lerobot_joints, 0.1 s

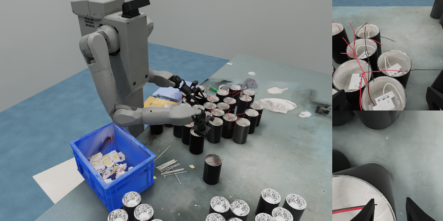R joints -22 -7 36 77 47 -42 74, 571 61 139, 7 33 -94, 98 -20 0, 35. L joints -32 4 3 -125 4 25 1, 439 248 263, 93 0 -38, 0 -100 0, 89. Camera 1096 -1131 1212, -46 68 -56, 83 56 0
{"right_j1.pos": -22.4, "right_j2.pos": -7.1, "right_j3.pos": 35.8, "right_j4.pos": 77.2, "right_j5.pos": 47.1, "right_j6.pos": -41.7, "right_j7.pos": 74.3, "right_grip.pos": 39, "left_j1.pos": -31.8, "left_j2.pos": 3.6, "left_j3.pos": 3.1, "left_j4.pos": -125.1, "left_j5.pos": 4.2, "left_j6.pos": 25.5, "left_j7.pos": 0.8, "left_grip.pos": 99}

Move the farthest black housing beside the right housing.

{"right_j1.pos": -22.3, "right_j2.pos": -6.6, "right_j3.pos": 35.7, "right_j4.pos": 76.1, "right_j5.pos": 47.0, "right_j6.pos": -41.1, "right_j7.pos": 73.4, "right_grip.pos": 0, "left_j1.pos": -31.8, "left_j2.pos": 3.6, "left_j3.pos": 3.1, "left_j4.pos": -125.1, "left_j5.pos": 4.2, "left_j6.pos": 25.5, "left_j7.pos": 0.8, "left_grip.pos": 99}
